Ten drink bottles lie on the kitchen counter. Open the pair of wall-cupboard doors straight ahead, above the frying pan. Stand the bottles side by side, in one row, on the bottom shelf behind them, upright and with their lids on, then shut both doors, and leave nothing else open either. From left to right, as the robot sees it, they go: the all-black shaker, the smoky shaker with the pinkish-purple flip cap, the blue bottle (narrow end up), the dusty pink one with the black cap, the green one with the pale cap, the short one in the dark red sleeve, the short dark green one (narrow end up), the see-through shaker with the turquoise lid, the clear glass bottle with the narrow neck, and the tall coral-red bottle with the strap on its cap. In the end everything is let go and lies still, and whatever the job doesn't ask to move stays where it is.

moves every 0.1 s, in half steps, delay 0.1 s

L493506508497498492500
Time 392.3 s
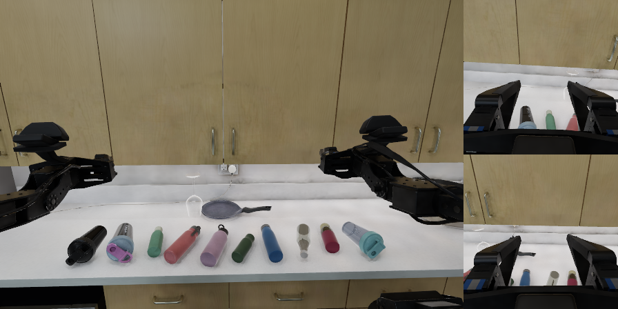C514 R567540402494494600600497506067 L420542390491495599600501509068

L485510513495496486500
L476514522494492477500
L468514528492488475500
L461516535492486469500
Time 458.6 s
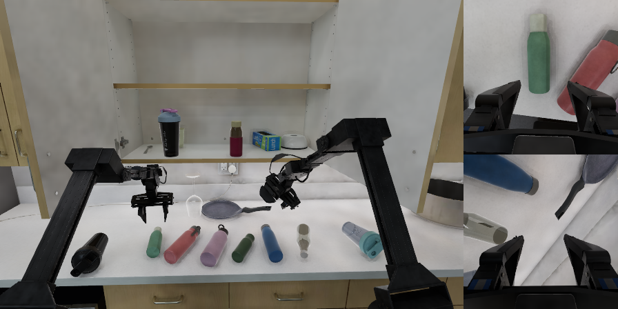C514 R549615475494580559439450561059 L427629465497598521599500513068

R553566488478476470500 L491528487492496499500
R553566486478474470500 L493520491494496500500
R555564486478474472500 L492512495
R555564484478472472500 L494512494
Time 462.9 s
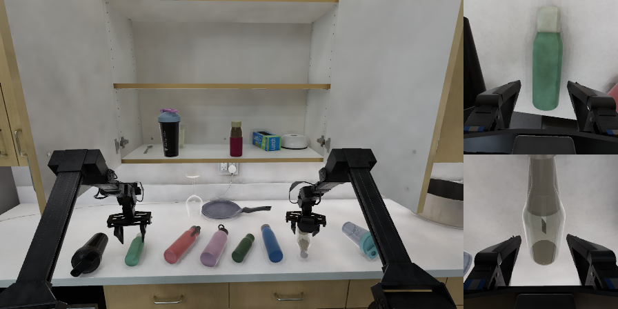C514 R577651474511594531404502528067 L408644455497599517599500514068

R501508508 L505522508
R501506508 L505518508
R502504506 L508516507
R502504506 L506514506
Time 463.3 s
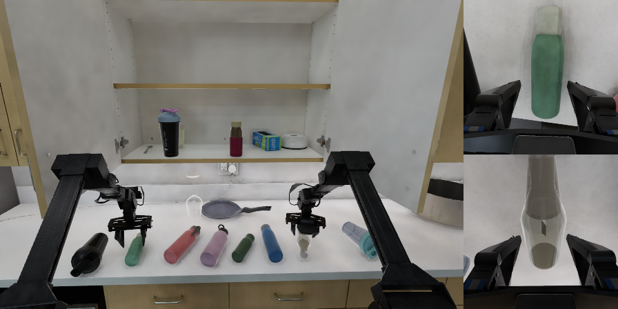C514 R577653475511594531404502528067 L407648456497599517599500514068

R500506506 L506516506
R500506506 L506516506
R500502506 L508508507
R500498504 L508504503
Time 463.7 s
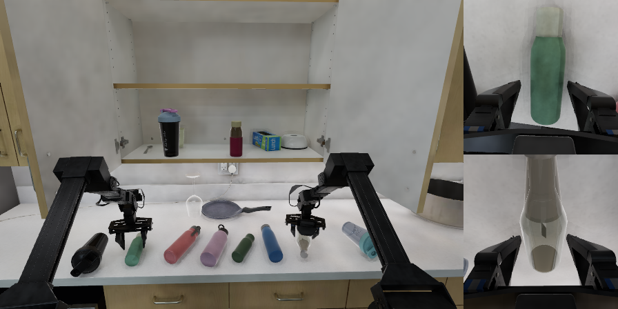C514 R577654475511594531404502528067 L407651457497599517599500514068

R500496504 L508500503
R500496504 L508500503
R500496504 L508500503
L508500503
L506500502
L506500502
L506500502
L506500500
hold
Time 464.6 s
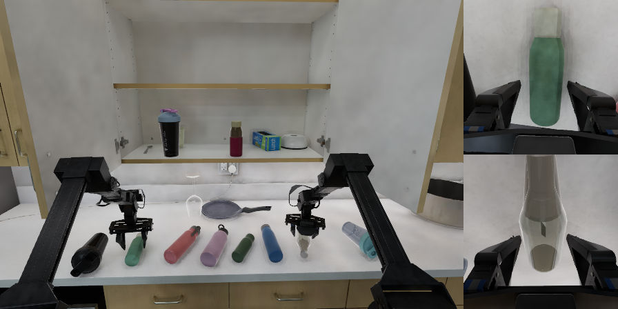C514 R577654476511594532404502528067 L408651457497598517599500513068

hold
hold
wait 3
R500498500502500500469 L498500500500500500463
R500498500502500500469 L498500500500500500463
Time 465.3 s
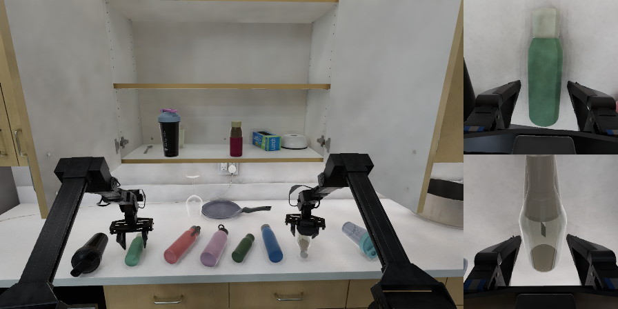C514 R577654476511594532404501528058 L408651457497598517599500513055

R500498500500500500479 L498498500502500500476
R500500498500500500479 L498500500500500500483
R498498498500500500479 L500500498500500500483
L498500496500500500483
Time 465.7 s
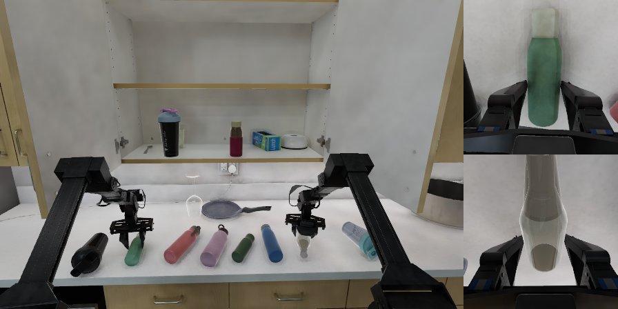C514 R577654476511594533404501528058 L408651457498598518599500513048

hold
hold
R500482498 L500492498
R500466500 L500480498
R500440502502504502490 L500466498
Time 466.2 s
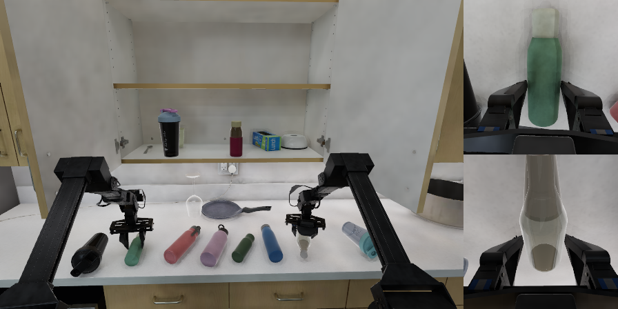C514 R577654475511594531404501528058 L408651457498598518599500512048

R497416508506508504490 L500450504
R491394517511518509490 L505434512506500500490
R491392519515526513490 L509418519510500501490
R485400519517530517490 L520410524516502499490
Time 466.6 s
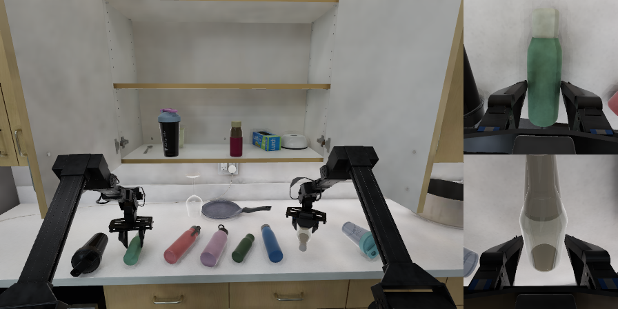C514 R577643475510594532408496539058 L409646456498599516599500512048

R481406519516534521490 L532406526520504499490
R479412518518534521490 L546404529524506500490
R477414518518534521490 L556402532528508498490
R479420518518536523490 L562402535532508498490
